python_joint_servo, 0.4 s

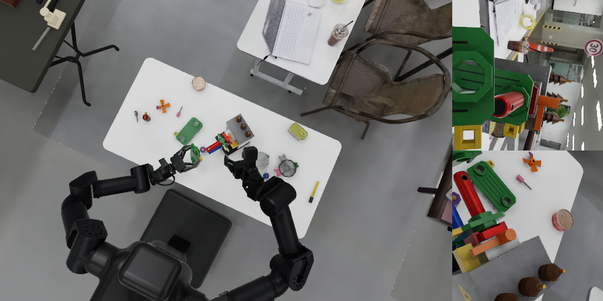R joints -63 -44 53 -99 -109 63 -27, 512 -69 306, 38 55 -74, 58 -77 -26, 69. L joints -15 48 -67 -95 48 -31 16, 452 105 146, 86 -51 -6, -50 -85 17, 76. Camera 423 -72 1383, 9 4 -100, 45 -89 0
right.servo_j([-1.105, -0.760, 0.930, -1.726, -1.907, 1.094, -0.470])
right.gripper.move(0.069)
left.servo_j([-0.262, 0.841, -1.175, -1.663, 0.831, -0.536, 0.280])
left.gripper.move(0.076)

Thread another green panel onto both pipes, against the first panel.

right.gripper.move(0.070)
left.servo_j([-0.250, 0.617, -1.144, -1.297, 0.570, -0.864, 0.256])
left.gripper.move(0.065)
